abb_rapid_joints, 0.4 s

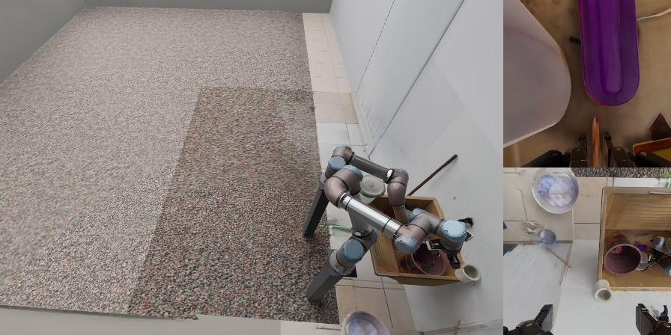R joints 44 -126 111 -95 -71 -42, 373 -371 888, 46 0 -89, 0 100 0, 88. L joints 66 5 53 -152 -89 -107, 738 122 14, 7 0 -100, -99 12 -7, 20. Camera -526 -828 2095, -4 60 -80, 100 6 0
T_ROB_R: MoveAbsJ [44.4,-126.3,111.0,-94.6,-70.9,-41.7], vmax, fine, tool0;
T_ROB_R: g_MoveTo 87.6;
T_ROB_L: MoveAbsJ [65.6,4.9,53.1,-151.7,-89.3,-106.6], vmax, fine, tool0;
T_ROB_L: g_MoveTo 19.7;

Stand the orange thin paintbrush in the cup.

T_ROB_L: MoveAbsJ [65.7,4.7,53.8,-152.9,-89.5,-106.0], vmax, fine, tool0;
T_ROB_L: g_MoveTo 0.1;
